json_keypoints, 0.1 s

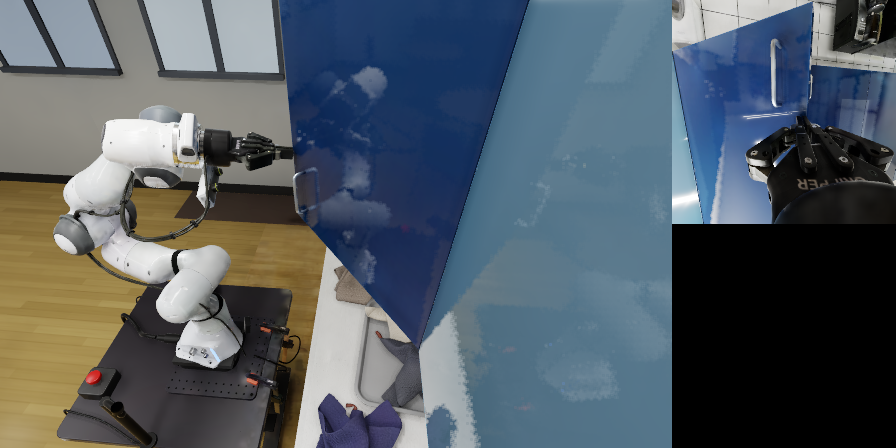R 297 41 753, 96 24 -17, -25 97 -3, 6. Camera 454 -594 1111, -6 75 -65, 100 8 0
{"arm": {"points": [182.1, 12.1, 773.8, 300.1, 27.9, 753.9, 293.6, 53.2, 753.0]}}

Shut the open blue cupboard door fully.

{"arm": {"points": [254.7, 53.6, 764.3, 374.1, 53.4, 746.5, 371.2, 79.5, 746.4]}}
